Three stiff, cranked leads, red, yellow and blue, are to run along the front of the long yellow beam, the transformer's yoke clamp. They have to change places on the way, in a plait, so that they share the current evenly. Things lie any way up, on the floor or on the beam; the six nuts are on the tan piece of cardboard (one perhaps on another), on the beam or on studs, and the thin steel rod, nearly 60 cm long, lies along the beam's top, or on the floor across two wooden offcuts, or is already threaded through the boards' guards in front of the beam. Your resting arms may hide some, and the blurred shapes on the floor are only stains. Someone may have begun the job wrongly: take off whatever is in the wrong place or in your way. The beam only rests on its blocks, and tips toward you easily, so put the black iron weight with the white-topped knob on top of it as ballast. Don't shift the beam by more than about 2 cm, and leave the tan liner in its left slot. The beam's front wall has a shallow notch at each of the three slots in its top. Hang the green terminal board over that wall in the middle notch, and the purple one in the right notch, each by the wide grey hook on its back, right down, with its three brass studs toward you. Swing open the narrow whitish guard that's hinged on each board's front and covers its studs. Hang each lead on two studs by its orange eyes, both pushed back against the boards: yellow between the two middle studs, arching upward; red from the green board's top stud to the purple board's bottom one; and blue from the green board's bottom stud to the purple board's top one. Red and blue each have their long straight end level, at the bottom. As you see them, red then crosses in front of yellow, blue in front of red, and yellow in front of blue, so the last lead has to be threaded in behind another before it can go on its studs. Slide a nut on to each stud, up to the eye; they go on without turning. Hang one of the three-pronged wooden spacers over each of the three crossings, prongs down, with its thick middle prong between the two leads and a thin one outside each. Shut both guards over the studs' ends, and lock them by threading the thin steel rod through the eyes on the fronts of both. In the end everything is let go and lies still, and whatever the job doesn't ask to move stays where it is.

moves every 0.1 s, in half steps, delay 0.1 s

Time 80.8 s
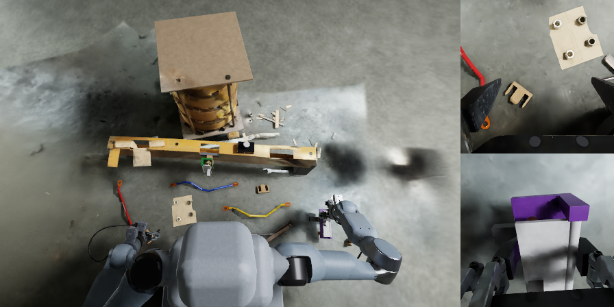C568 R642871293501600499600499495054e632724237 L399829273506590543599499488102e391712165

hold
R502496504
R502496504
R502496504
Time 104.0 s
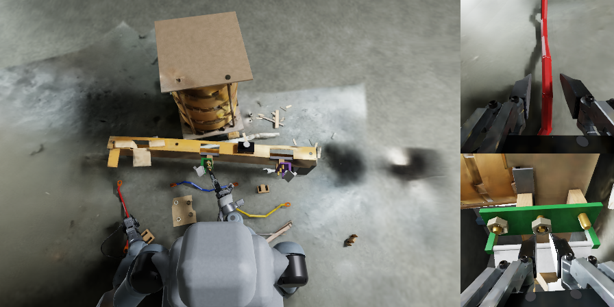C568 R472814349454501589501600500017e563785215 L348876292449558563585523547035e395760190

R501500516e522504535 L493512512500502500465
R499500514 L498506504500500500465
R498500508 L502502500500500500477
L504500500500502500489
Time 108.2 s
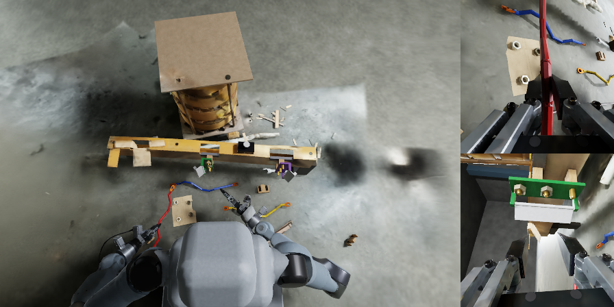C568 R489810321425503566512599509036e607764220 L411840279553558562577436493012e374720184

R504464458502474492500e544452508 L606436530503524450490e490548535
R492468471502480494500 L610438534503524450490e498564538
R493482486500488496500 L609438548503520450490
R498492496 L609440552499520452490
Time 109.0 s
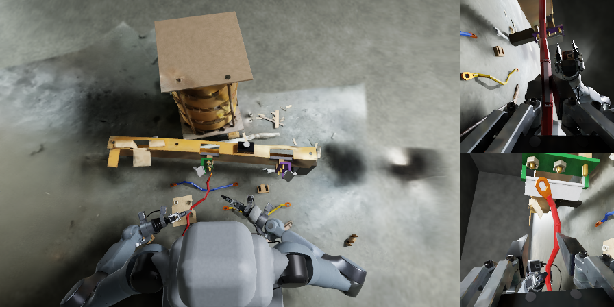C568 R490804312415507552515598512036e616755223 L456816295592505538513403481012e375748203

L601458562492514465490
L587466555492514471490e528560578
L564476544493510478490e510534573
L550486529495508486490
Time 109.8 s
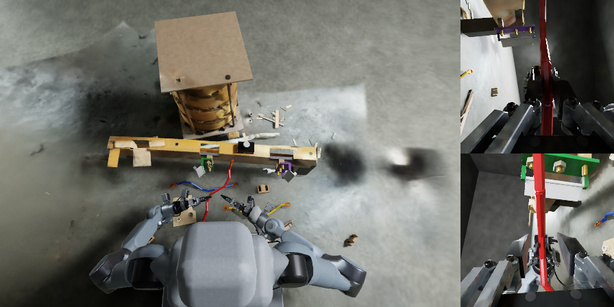C568 R490804312415507552515598512036e616755223 L479807310594482527484402489012e383765222

L504498498
L504498498
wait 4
R481500509498500498500
R469500516496500496500
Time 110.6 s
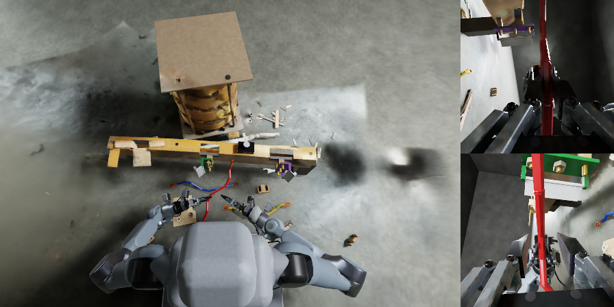C568 R490805313415508552516598512036e616755223 L479807309594481527484402489012e384766222

R463492518
R471492514500498498500
R481496509
R485494509
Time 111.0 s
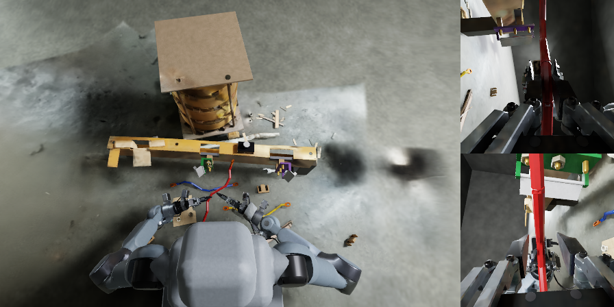C568 R484805316415511552519598510036e613759224 L479807309594481527483402489012e384766222

R484498507
R484500507
R484502507
R483502509
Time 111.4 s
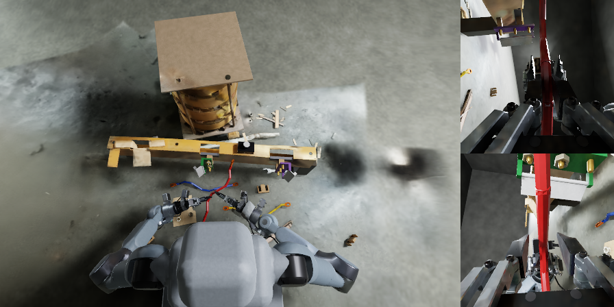C568 R482804317415511551519598510036e612760225 L479807309594481527483402489012e384766222

R485500509
R492500506500500500464
R496500502500500500464
R498500502500500500477
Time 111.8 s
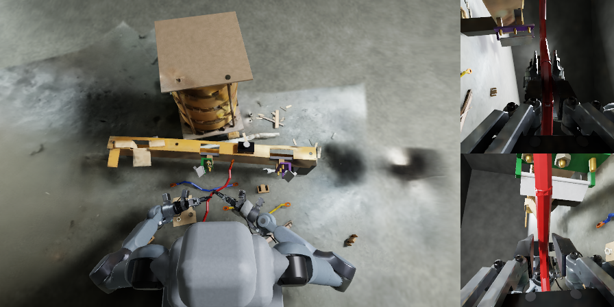C568 R480805318415511551519598510018e610762226 L479807309594481527483402489012e384766222

R496500502500500500489
R496500502500500500489
R498500500500500500489
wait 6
L500500500500500500516
L500500500500500500516
L500500500500500500513
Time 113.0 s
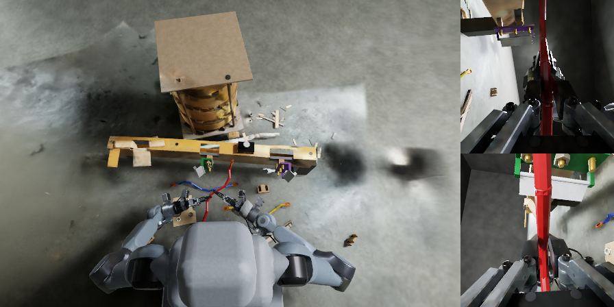C568 R479805318415511551519598510013e610762226 L479807309594481527483402489018e384766222

hold
hold
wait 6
L486502497
L470504492
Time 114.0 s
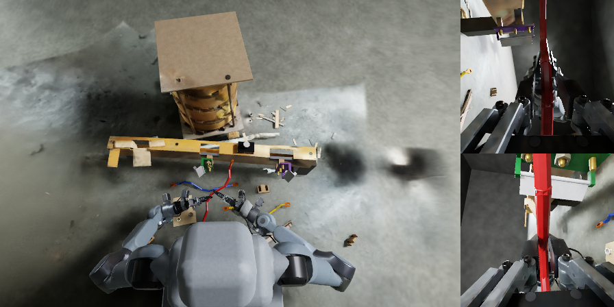C568 R479805318415511551519598510013e610763226 L479807309594481527483402489026e383765222

L451512485e463466516
L439516481e457460522
L455516483
L474510493
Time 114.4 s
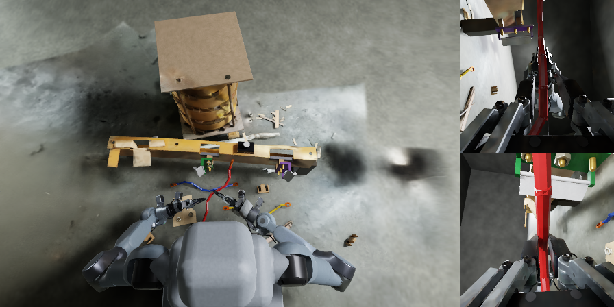C568 R479805318415511551519598510013e610763226 L469808307594481527483402489026e378760224

L490504497
L496502500e489490509
Le489490509
hold
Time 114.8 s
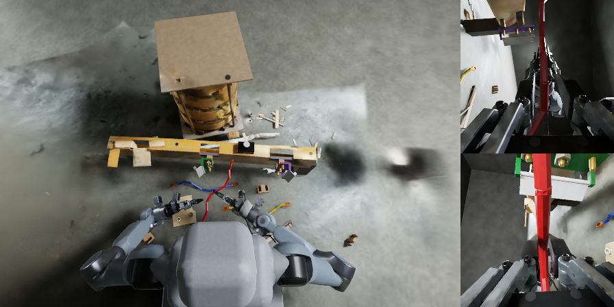C568 R479805318415511551519598510013e610762226 L467809306594481527483402490026e377759225

hold
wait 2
R508506504503502490490 L501496514500488502500
R516514509507504478490 L503494526498478504500
R527518514512508467490 L508488535494466506500
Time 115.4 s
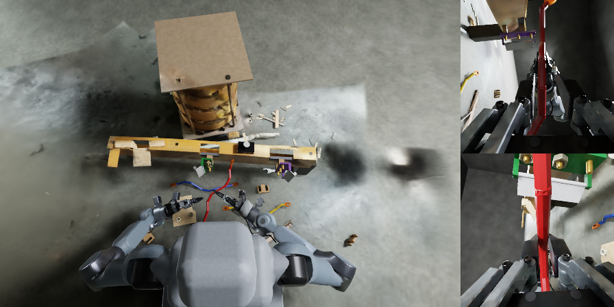C568 R480806319416515552524596511013e611762226 L467809309593483533485402489026e376758224

R533522514514510459490 L507484548494456506500e497482448
R537520514519510455490 L511476549496452504515e507490444
R537516514521510453490 L513478551494452506515
R539514512521510453490 L515474551494450504511
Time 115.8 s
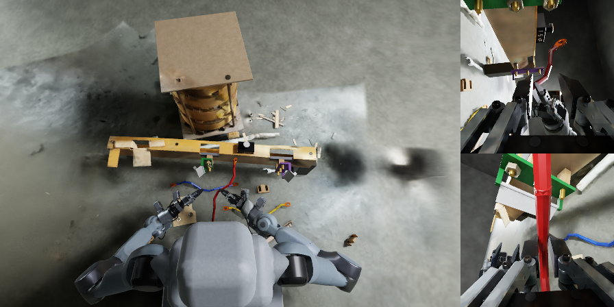C568 R488812323428533561555581520013e614758226 L468807321577490562495401490035e377756213

R537510512523510455490 L515472553494448504500
R537510512525510455490e491508487 L515474555494448504500
R537510510523510455490e485514485 L513472555496450504500
R537510510523510455490 L511476549496456504500
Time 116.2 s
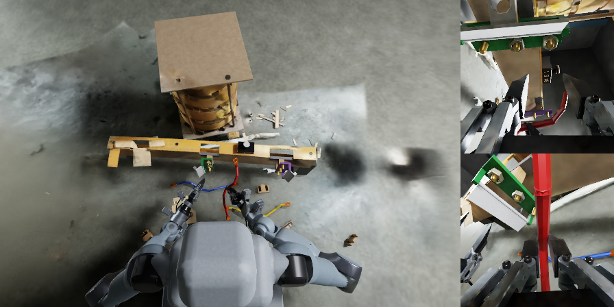C568 R498815327448543573581552527013e614758225 L469804333548497588504400494042e388762203

R537506514525510455490 L512480541496462502500e588550475
R535506514523510455490 L510482533498472502500e573540484
R537506516523510455490 L507486526498478500500
R539506518525510455490 L503492514498490500500
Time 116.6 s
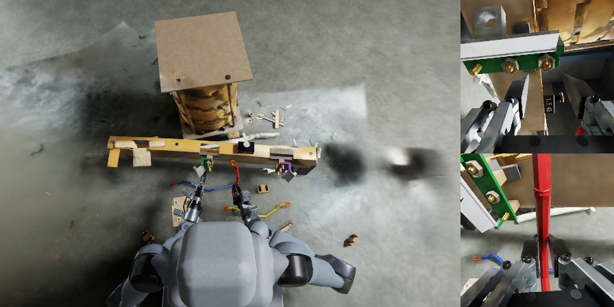C568 R507816331469543585595516527013e610762224 L471801341525501597508400499042e402771198

R539508518525510453490 L506496504
R537508518523510453490
R537506520521512453490
R537506520521512453490e460534498
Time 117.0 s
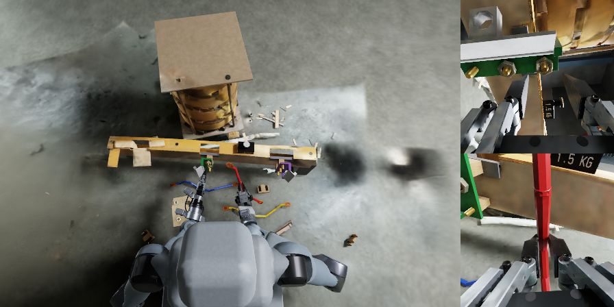C568 R517816335489534593595477519013e604767224 L471800342522501598508400499042e405772199

R537506522523512453490e458532500
R539510522521516451490
R539510524519516451490
R535508526519516453490
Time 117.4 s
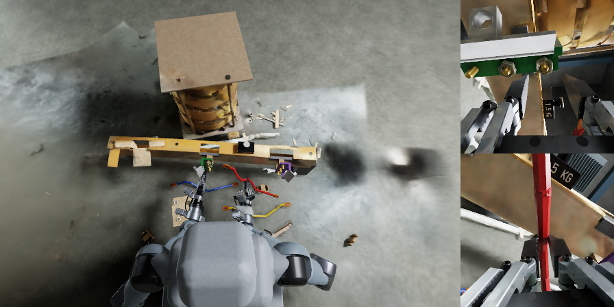C568 R525816340509519598582443504013e596774225 L471800342522501597508400499042e405772199

R537508526519516451490
R529508524516516457490
R527508522514514463490e448526497
R519506517510512472490e453522487
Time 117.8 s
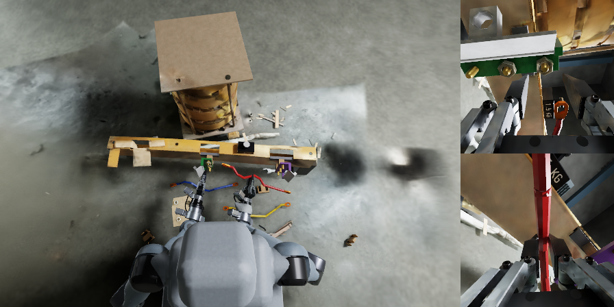C568 R532816346523500597559420487013e588779228 L471800342522501597508400499042e405772199

R521512511505512480490
R510506505503506488490
hold
Re494502492
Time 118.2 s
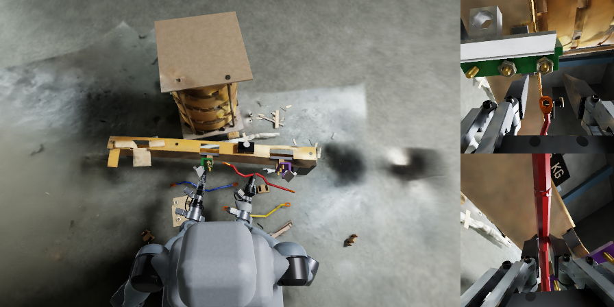C568 R535818347528495596548414481013e582782228 L471800342522501597508400499042e405772199

Re494502492
hold
hold
hold
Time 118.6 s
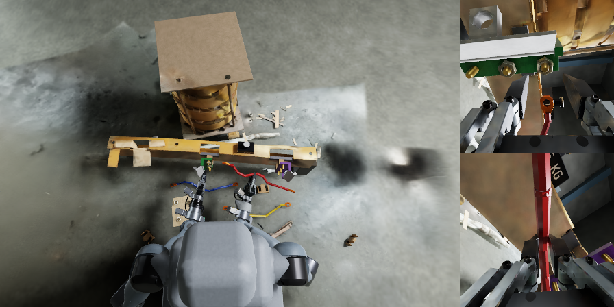C568 R535817348528494596548414480013e581782227 L471800342522501597508400499042e405772199

hold
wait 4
L505500516502500506500
L510500535503500510500
L510498539502498506500
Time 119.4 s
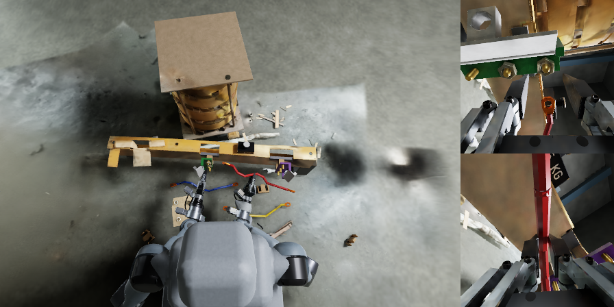C568 R535817348528494596548414480013e581782227 L472800345522501597511401499042e405773200

L508500533
L508500531
L510500531
L509500519500500500469
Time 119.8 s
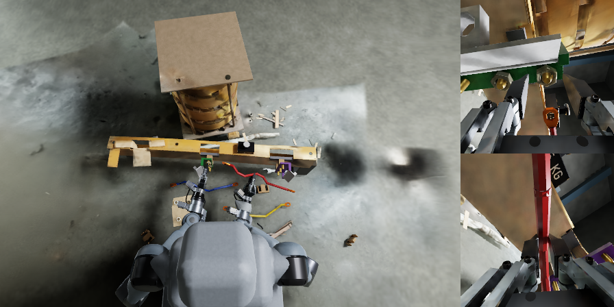C568 R535817348528494596548414480013e581782227 L473800352521501598513401499042e407777206

L506500504500502500469
L504502498500502500479
L504500498500500500487e508502494
L504500498500500500487e508502494
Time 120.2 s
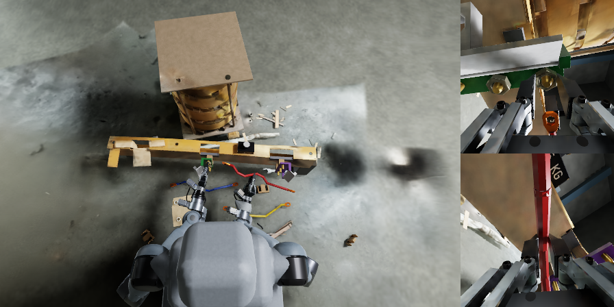C568 R535817348528494596548414480013e581782227 L473800353522501598513401498025e408777207

L502502498500500498487
hold
hold
hold
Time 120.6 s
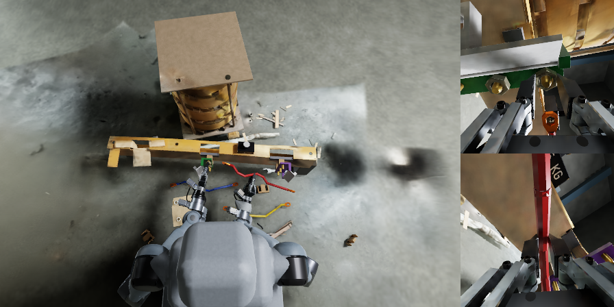C568 R535817348528494596548414480013e581782227 L473800353522501598513401498025e408778207

hold
L502500494
L503498490
L501498480
L502498470
L500500466
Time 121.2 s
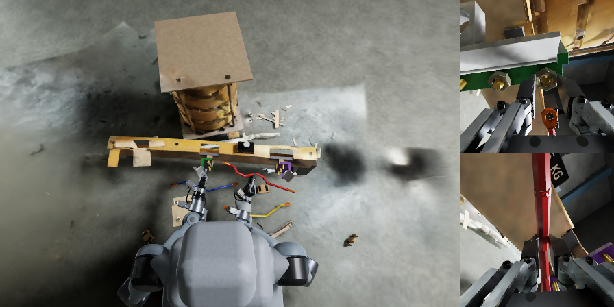C568 R535817348528494596548414480013e581782227 L473800351522501598513401498025e408777205

L500500466
L498496464
L502496458
L502496460
